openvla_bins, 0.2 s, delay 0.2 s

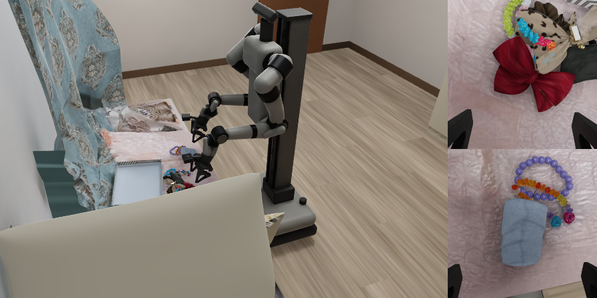R -163 -68 2107, -47 76 44, -15 -56 82, 88. L -134 122 1828, -48 75 45, -36 -64 67, 73. Base. Camera 1242, 0 -83 -56

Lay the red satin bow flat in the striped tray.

128 130 129 128 128 128 249 128 130 130 128 128 128 210 128 128 128
